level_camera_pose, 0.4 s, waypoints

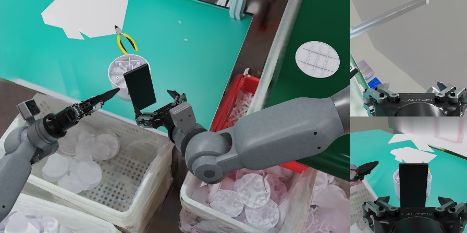R -66 734 446, -45 47 76, 86 0 51, 101. L -151 632 403, 85 -45 28, -17 -74 -65, 100. Camera 865, 0 88 47, 100 0 0
R483684361455547576586500551101 L462658351585455528483426435100

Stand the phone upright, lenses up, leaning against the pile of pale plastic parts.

R485683359455547576586500551101 L462658351585455528483427434101
